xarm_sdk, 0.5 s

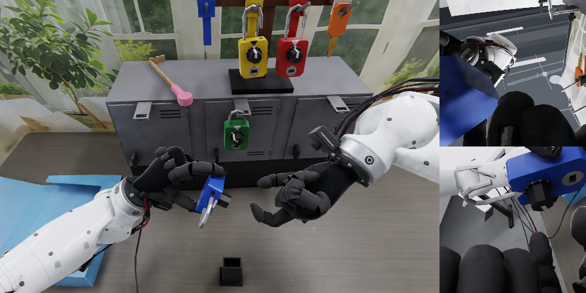R 343 -77 333, 40 89 -24, 91 -34 24, 30, tips -36 -135 198, -23 -164 196, -16 -120 109, -5 -119 103, 9 -115 89. L 370 2 316, -26 -91 -32, 41 -40 82, 54, tips -50 140 180, -32 200 181, -9 140 101, 4 137 77, 16 137 66. Camera 78 -9 697, 73 0 -69, 0 -100 0
right.set_servo_cartesian([342.5, -76.5, 333.2, 136.0, -70.2, 111.7])
right.set_gripper_position(274)
right.move_thumb(-36.0, -134.9, 198.0)
right.move_index(-23.3, -163.5, 195.6)
right.move_middle(-15.9, -119.8, 109.1)
right.move_ring(-4.9, -118.9, 102.9)
right.move_little(8.9, -115.1, 89.2)
left.set_servo_cartesian([370.3, 2.1, 315.6, 111.1, 28.3, -5.6])
left.set_gripper_position(502)
left.move_thumb(-50.2, 140.0, 179.9)
left.move_index(-32.0, 199.8, 180.6)
left.move_middle(-8.7, 139.7, 101.5)
left.move_ring(4.4, 136.9, 76.9)
left.move_little(15.8, 136.9, 65.7)

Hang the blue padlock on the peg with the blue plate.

right.set_servo_cartesian([342.9, -75.9, 333.1, 134.7, -70.0, 113.6])
right.set_gripper_position(300)
right.move_index(-23.2, -163.4, 195.6)
right.move_little(9.0, -115.0, 89.4)
left.set_servo_cartesian([369.9, 1.7, 315.1, 111.2, 28.4, -5.6])
left.set_gripper_position(278)
left.move_thumb(-50.8, 140.2, 179.7)
left.move_index(-32.5, 200.4, 180.7)
left.move_little(15.7, 137.0, 65.5)
